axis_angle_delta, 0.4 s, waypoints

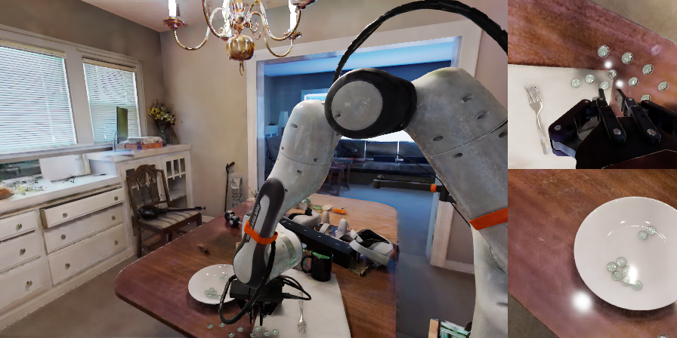R 509 14 28, 1 -1 -100, 87 49 1, 26. Camera 123 515 621, 61 -77 -20, -78 -62 0

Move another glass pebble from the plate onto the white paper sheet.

position: 16.3 -2.1 4.6; rotation: 0.14 0.86 0.49 1.3; gripper: 3.4
